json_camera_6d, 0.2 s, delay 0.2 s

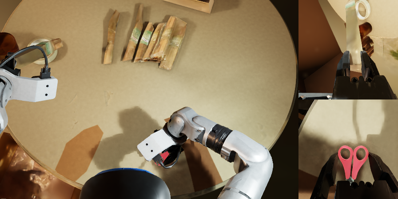R 25 158 847, -36 63 69, -60 -72 34, 56. L -316 -78 675, -21 -44 87, -20 89 41, 17. Camera 851, 5 -43 -90
{"right": {"position": [0.025, 0.158, 0.847], "rotation": [-0.714, 0.287, -0.638, -0.598, -0.724, 0.344], "gripper": 0.056}, "left": {"position": [-0.316, -0.078, 0.675], "rotation": [0.958, 0.090, 0.274, -0.200, 0.891, 0.407], "gripper": 0.017}}

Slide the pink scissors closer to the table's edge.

{"right": {"position": [0.015, 0.180, 0.833], "rotation": [-0.744, 0.237, -0.625, -0.540, -0.764, 0.353], "gripper": 0.015}, "left": {"position": [-0.316, -0.078, 0.675], "rotation": [0.957, 0.090, 0.274, -0.200, 0.891, 0.407], "gripper": 0.000}}
